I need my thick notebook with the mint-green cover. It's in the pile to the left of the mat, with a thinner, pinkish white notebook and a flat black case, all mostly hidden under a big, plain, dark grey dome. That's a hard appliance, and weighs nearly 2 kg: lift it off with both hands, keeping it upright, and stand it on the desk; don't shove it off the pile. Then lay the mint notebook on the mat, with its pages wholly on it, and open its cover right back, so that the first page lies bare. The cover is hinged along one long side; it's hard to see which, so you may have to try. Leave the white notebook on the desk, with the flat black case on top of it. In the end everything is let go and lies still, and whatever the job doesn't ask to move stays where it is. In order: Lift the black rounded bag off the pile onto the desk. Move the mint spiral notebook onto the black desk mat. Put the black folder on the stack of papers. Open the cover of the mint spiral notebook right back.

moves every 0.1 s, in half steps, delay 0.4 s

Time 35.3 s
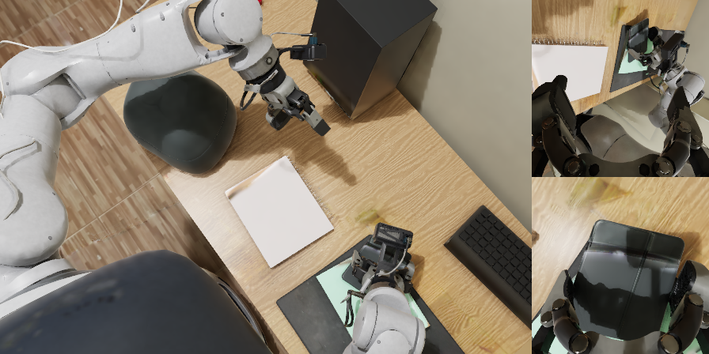C574 R559737270520582553595496470108e507701170 L516688325553572455556430455100e408657332

R495504514500484500500
R494504511500488500500
R496504509502494501514
R494504508502494501513
R495500506502494501509
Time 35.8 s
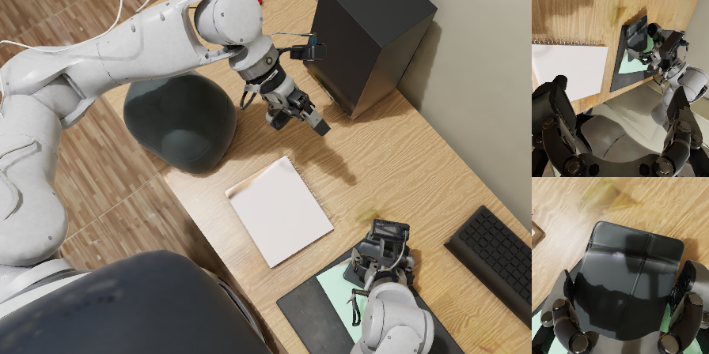C574 R559737273514582555598496481108e512699170 L516688325553572455556430455100e408657332

R500494507
R501496506
R499496504
R499496504
R499496504
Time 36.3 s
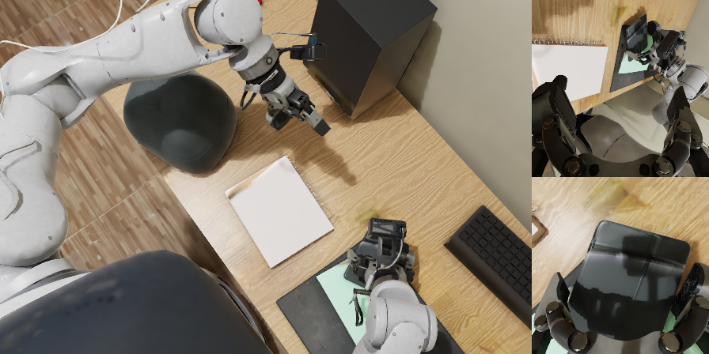C574 R558738274510583555599497486120e513699171 L516688325553572455556430455100e408657332

R499498504
hold
hold
hold
hold
